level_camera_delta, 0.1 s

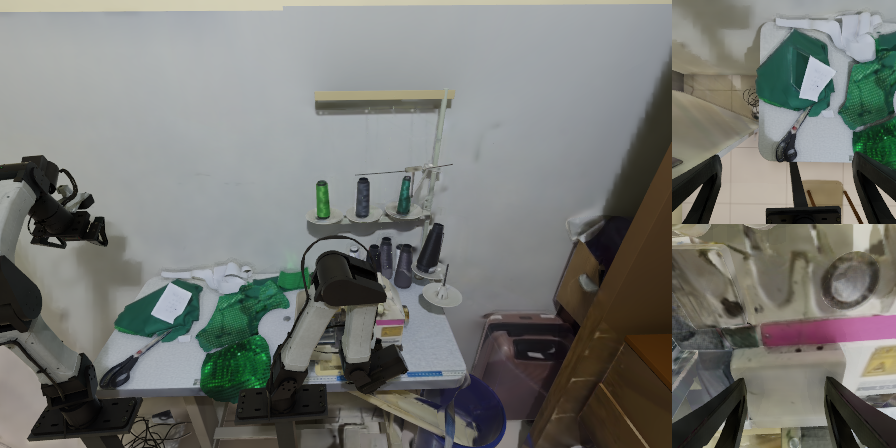R 62 796 699, -4 29 96, 100 6 2, 57. L -634 490 736, -2 90 44, 100 -1 7, 98. Camera 886, 0 51 86, 100 1 0

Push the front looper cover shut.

R493500490499497498500 L500500500
